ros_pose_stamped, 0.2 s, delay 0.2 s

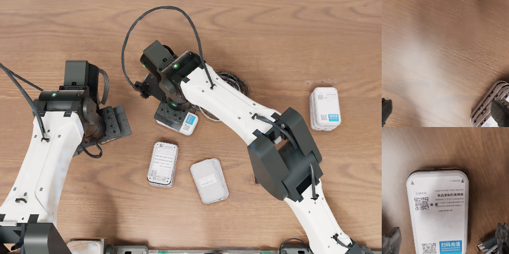R 361 89 52, 8 11 -99, 90 -44 3, 79. L 270 250 120, 12 0 -99, 34 -94 4, 79. Camera 26 38 890, 33 2 -95, 0 -100 -2
right_pose: {position: {x: 0.3606, y: 0.0892, z: 0.0522}, orientation: {x: -0.845, y: -0.531, z: -0.066, w: 0.026}}
right_gripper: {position: 0.0788}
left_pose: {position: {x: 0.2699, y: 0.2498, z: 0.1204}, orientation: {x: 0.983, y: 0.175, z: 0.060, w: 0.010}}
left_gripper: {position: 0.0787}

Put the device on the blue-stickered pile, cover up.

right_pose: {position: {x: 0.3575, y: 0.0915, z: 0.0493}, orientation: {x: -0.841, y: -0.536, z: -0.063, w: 0.032}}
right_gripper: {position: 0.0784}
left_pose: {position: {x: 0.2701, y: 0.2497, z: 0.1203}, orientation: {x: 0.983, y: 0.175, z: 0.059, w: 0.010}}
left_gripper: {position: 0.0800}
